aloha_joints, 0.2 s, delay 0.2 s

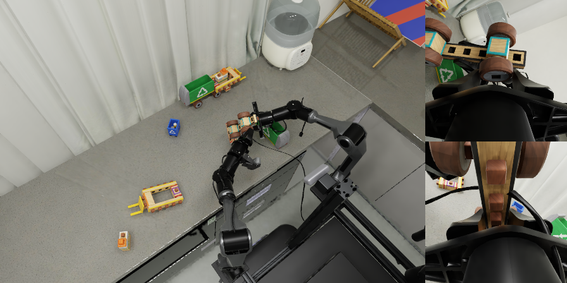R joints 10 94 -70 83 51 57, 389 -54 230, 48 83 -28, 85 -35 39, 31. L joints -29 84 -57 62 -41 57, 320 -11 289, 44 -90 -5, -31 -21 93, 51. Camera -135 486 1302, 43 -30 -85, -58 -81 0
[-0.499, 1.469, -1.000, 1.075, -0.709, 0.990, 0.60, 0.172, 1.642, -1.228, 1.453, 0.896, 0.988, 0.37]

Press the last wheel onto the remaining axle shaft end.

[-0.595, 1.545, -0.842, 0.530, -0.925, 1.605, 0.12, 0.170, 1.645, -1.233, 1.452, 0.912, 0.982, 0.00]
